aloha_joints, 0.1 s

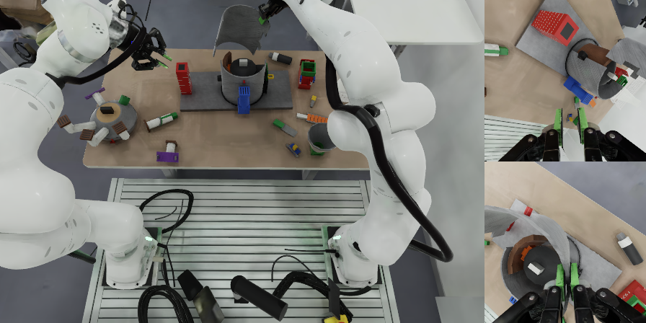R joints 50 28 -38 -72 38 112 -28, 690 -65 295, 23 40 -89, 64 -75 -18, 5. L joints -5 -23 0 -128 -36 118 -33, 491 254 297, 22 -53 -82, 63 -56 53, 18. Camera -192 25 1009, 43 -2 -91, 0 -100 2
[-0.089, -0.397, 0.003, -2.238, -0.624, 2.063, -0.580, 0.22, 0.864, 0.483, -0.656, -1.254, 0.656, 1.953, -0.486, 0.06]

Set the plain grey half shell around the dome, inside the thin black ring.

[-0.064, -0.373, -0.039, -2.168, -0.422, 2.042, -0.561, 0.22, 0.907, 0.561, -0.680, -1.238, 0.553, 1.966, -0.376, 0.00]
